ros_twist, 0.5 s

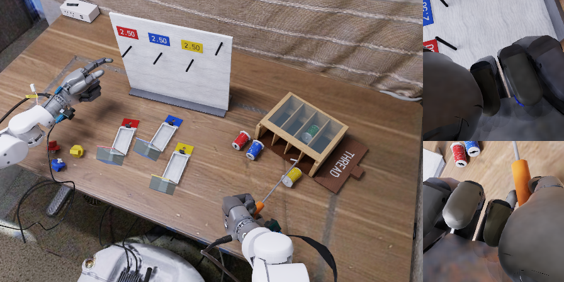R 423 -326 59, 60 -35 -72, -34 -93 16, 18, tips -12 -153 232, -9 -175 232, 4 -138 136, 28 -137 128, 37 -151 114. L 664 208 173, 40 -90 16, 84 29 -47, 95, tips -67 117 222, -70 226 219, -24 140 125, -1 144 121, 16 150 113. Camera 84 -330 901, 52 18 -84, 33 -94 0

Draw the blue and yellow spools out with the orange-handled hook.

right_twist: {linear: {x: 0.040, y: 0.102, z: -0.003}, angular: {x: 0.14, y: -0.06, z: 0.00}}
right_gripper: {position: 0.000}
right_thumb: {thumb_x: 0.000, thumb_y: 0.000, thumb_z: 0.000}
right_index: {index_x: 0.000, index_y: 0.000, index_z: 0.000}
right_middle: {middle_x: 0.000, middle_y: 0.000, middle_z: 0.000}
right_ring: {ring_x: 0.000, ring_y: 0.000, ring_z: 0.000}
right_little: {little_x: 0.000, little_y: 0.000, little_z: 0.000}
left_twist: {linear: {x: 0.000, y: 0.000, z: 0.000}, angular: {x: 0.00, y: 0.00, z: 0.00}}
left_gripper: {position: 0.095}
left_thumb: {thumb_x: 0.000, thumb_y: 0.000, thumb_z: 0.000}
left_index: {index_x: 0.000, index_y: 0.000, index_z: 0.000}
left_middle: {middle_x: 0.000, middle_y: 0.000, middle_z: 0.000}
left_ring: {ring_x: 0.000, ring_y: 0.000, ring_z: 0.000}
left_little: {little_x: 0.000, little_y: 0.000, little_z: 0.000}
